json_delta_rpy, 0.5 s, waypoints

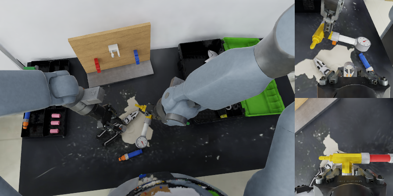R 340 -22 93, 16 27 -95, -39 -87 -31, 24. L 304 91 98, -28 -47 -84, -96 21 20, 27. Camera 111 15 940, 34 -4 -94, -12 -99 0

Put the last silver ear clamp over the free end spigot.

{"right": {"rotation": {"roll": -0.1, "pitch": 0.0, "yaw": 0.0}, "grip": 0.00}, "left": {"position": {"x": 60.3, "y": -27.8, "z": 12.8}, "rotation": {"roll": -17.5, "pitch": -2.5, "yaw": -5.5}, "grip": 0.00}}
